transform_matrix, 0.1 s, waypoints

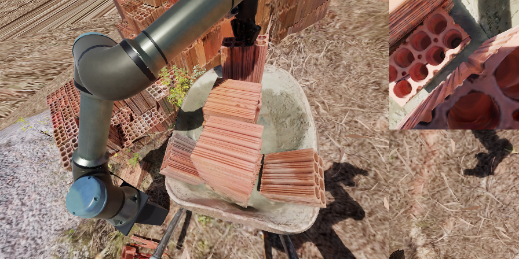R 383 -558 806, 49 2 -87, -1 100 1, 88. L 736 227 670, -1 1 -100, 53 85 1, 32. Camera 119 46 1041, 41 42 -81, 45 -87 -22
right matrix: -0.874 -0.014 0.485 0.383 -0.005 1.000 0.019 -0.558 -0.486 0.014 -0.874 0.806; gripper: 0.088
left matrix: -0.847 0.532 -0.010 0.736 0.532 0.847 0.015 0.227 0.016 0.008 -1.000 0.670; gripper: 0.032

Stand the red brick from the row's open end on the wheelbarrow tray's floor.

left matrix: -0.841 0.541 -0.005 0.731 0.541 0.841 0.014 0.236 0.012 0.009 -1.000 0.530; gripper: 0.022
